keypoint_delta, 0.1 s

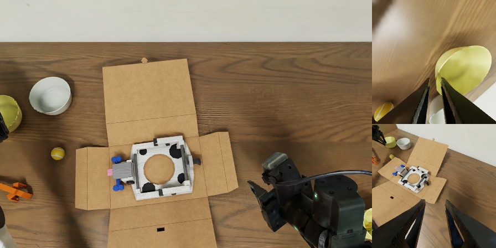R 152 603 115, -44 65 62, 82 0 57, 38. L -509 764 284, -12 97 21, -49 -24 84, 22. Camera 818, 0 93 37, 100 0 0

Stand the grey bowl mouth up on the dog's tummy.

R500500500 L519441505500493513491496520
